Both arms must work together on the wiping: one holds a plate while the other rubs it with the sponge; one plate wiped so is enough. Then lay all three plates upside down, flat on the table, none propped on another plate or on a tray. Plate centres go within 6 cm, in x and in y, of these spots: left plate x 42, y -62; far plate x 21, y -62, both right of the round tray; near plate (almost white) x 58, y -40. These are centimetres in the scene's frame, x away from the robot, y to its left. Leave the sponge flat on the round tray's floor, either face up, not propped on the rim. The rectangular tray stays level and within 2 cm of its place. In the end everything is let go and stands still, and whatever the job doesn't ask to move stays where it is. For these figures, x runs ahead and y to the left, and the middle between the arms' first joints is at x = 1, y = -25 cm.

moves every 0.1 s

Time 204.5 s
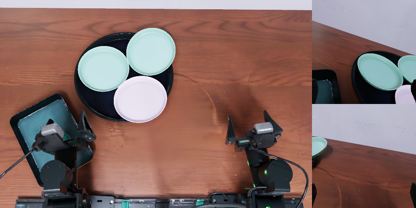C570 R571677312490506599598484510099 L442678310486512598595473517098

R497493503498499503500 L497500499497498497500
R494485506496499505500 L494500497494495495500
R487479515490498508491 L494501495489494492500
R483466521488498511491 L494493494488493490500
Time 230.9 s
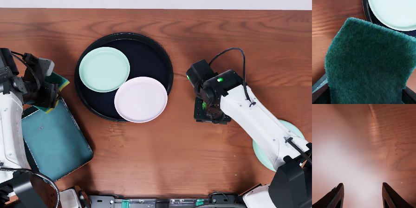C570 R549695314516599504598485486040 L426682329508592539598500479057

R423480549494519546500
R430485543495515541500
R438492534494512536500
R449516509491505524500
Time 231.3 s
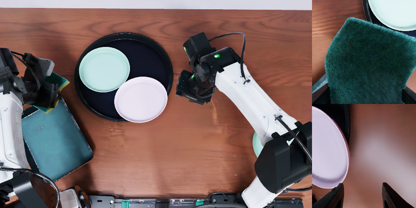C570 R526690331472596504591527469040 L426682329508592539598500479057

R457534491489500515500
R471535485490499507500
R480532483490498503500
R494522491495500499500
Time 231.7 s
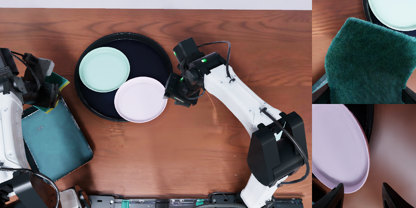C570 R517697330464593500588535467040 L426682329508592539598500479057

R503517496498501496500
R505515496497500496500
R504513496497500496500
R503512495497499497500
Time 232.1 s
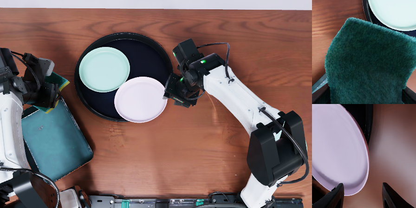C570 R517698331464593501588534467040 L426682329508592539598500479057

R503512495497499497500
R503512495497499497500
R503512495497499497500
R503512495497499497500
R503512495497499497500
R503512495497499497500
R502511495497499497500
R502508496498500498500
R501504497
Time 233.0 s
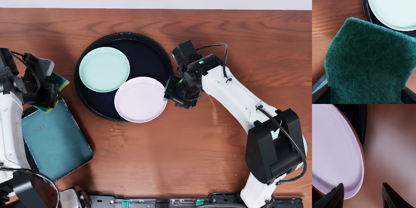C570 R518701330466594499589532466040 L426682329508592539598500479056

R501502498
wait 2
R493504500499499501500
R487508500498498503500
R484521498496498502500
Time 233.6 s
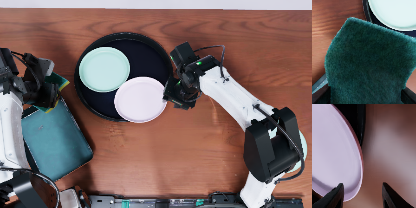C570 R517703329467594497589531467040 L426682329508592539598500479056

R484531496495499502500
R487527495495500502500
R491519493496501502500
R493507497498501502500
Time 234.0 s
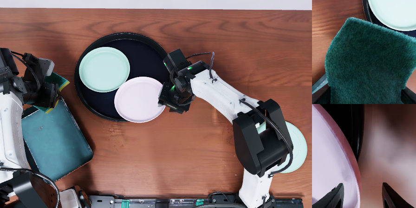C570 R514712329467594495590529467040 L426682329508592539598500479056

R494501498
R495500499498500502460
R496500499499500502460
R496500499499500502486
